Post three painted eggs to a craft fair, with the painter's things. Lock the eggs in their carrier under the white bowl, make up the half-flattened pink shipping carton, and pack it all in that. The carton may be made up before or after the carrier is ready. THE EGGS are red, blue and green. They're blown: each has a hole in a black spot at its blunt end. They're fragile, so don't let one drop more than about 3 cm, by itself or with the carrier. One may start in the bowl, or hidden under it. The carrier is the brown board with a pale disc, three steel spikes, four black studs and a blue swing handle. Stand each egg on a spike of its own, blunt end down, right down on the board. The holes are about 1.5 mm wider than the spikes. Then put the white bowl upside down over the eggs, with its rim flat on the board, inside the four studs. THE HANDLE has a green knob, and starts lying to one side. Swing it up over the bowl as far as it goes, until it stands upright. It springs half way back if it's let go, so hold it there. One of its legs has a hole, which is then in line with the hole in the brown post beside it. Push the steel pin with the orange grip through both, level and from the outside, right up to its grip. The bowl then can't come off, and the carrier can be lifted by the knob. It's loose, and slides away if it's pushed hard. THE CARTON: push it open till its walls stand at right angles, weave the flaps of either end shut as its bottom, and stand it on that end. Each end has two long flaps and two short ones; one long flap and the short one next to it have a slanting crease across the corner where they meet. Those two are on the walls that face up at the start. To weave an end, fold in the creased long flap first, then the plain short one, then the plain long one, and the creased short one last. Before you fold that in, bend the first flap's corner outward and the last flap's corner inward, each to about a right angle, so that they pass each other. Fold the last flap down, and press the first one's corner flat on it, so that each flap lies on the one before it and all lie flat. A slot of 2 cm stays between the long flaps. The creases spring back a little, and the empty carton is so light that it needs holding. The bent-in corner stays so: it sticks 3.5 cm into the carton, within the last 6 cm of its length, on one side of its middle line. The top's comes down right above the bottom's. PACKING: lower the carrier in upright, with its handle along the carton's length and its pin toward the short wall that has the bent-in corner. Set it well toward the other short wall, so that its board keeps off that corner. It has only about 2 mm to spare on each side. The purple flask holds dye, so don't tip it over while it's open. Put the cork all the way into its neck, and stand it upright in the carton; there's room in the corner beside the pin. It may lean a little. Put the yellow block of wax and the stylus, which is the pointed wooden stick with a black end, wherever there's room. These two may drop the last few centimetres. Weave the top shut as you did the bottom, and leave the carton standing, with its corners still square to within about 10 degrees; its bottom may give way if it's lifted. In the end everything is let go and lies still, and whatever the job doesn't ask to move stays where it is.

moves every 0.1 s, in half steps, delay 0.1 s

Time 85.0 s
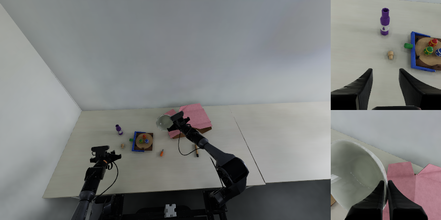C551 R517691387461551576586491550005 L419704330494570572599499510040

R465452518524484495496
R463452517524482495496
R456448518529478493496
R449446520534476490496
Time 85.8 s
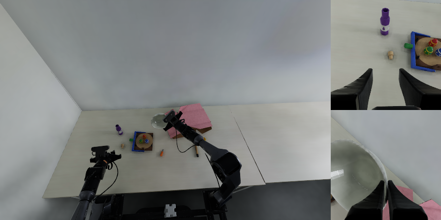C551 R503687392448538576566461565005 L419704330494570572599499510040

R437442517547470487496
R436444514547470487496
R433448509547470485496
R433452505547468485496
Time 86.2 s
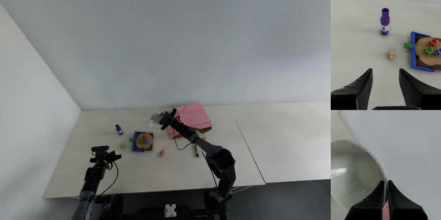C551 R494684395439529574550442564005 L419704330494570572599499510040

R434458498547468487496
R433460494547466487496
R432466487547466487496
R431468484544464488496
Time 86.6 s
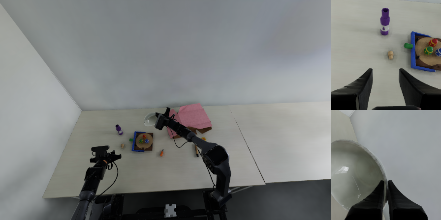C551 R485685394431523568534426558005 L419704330494570572599499510040

R433474479543464490496
R435478475543464490496
R436484471543462490496
R438486468542462492496
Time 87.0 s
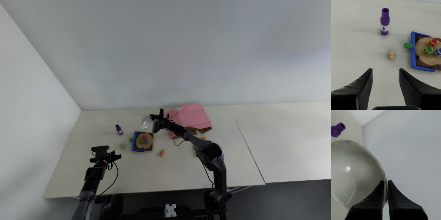C551 R475687391420517558516413547005 L419704330494570572599499510040

R442490463542462492496
R443494459542462493496
R447500456542460493496
R450504453541460495496
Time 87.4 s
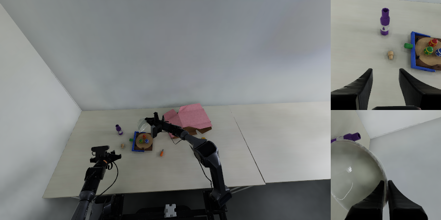C551 R467692385411514543500405531005 L419704330494570572599499510040

R456506454538460496496
R464504457535466499496
R470498462530470500496
R480484475521480502496
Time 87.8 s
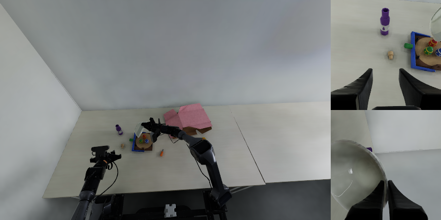C551 R460699378405513527491401514005 L419704330494570572599499510040

R485480479518484503496
R486478481516486504496
R486480481516486504496
R485482483514486504496
